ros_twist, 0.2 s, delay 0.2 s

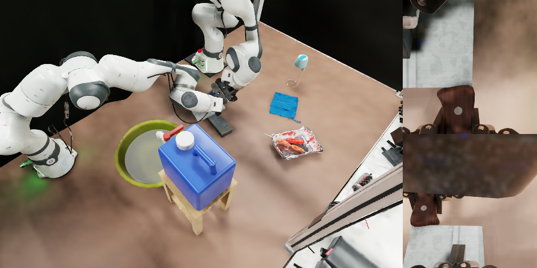R 295 268 56, -12 66 -74, 94 -16 -30, 1. L 257 355 49, -45 1 -89, -88 14 45, 28. Camera 842 -366 1004, -41 39 -82, 68 73 0

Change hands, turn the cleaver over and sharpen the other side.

right_twist: {linear: {x: -0.034, y: 0.009, z: 0.001}, angular: {x: 0.00, y: 0.00, z: 0.00}}
right_gripper: {position: 0.000}
left_twist: {linear: {x: -0.028, y: 0.005, z: -0.003}, angular: {x: 0.00, y: 0.00, z: 0.00}}
left_gripper: {position: 0.000}
